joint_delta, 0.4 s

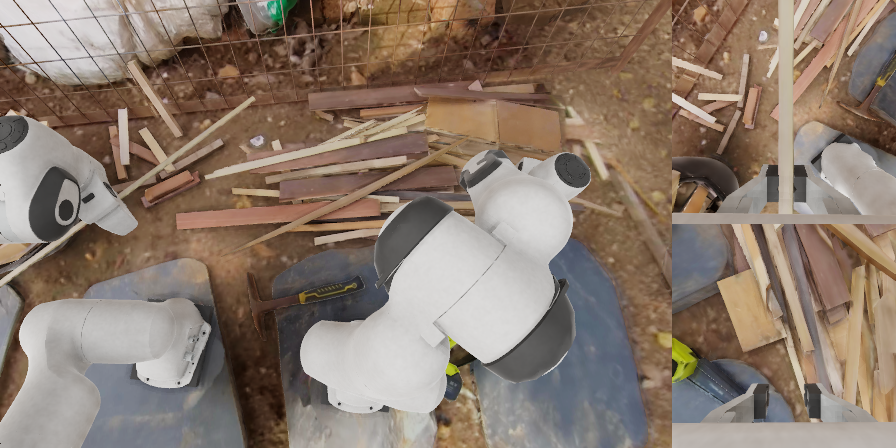R joints -11 12 -28 -140 11 150 -82, 372 -556 180, 0 -1 -100, 98 -17 0, 31. L joints 6 -53 10 -169 8 114 95, 252 311 331, -4 -1 -100, -67 -74 4, 11. Camera 80 -170 1098, 22 3 -97, 12 -99 0

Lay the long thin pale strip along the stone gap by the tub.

R500500500500500500500501 L589437557499572443564489
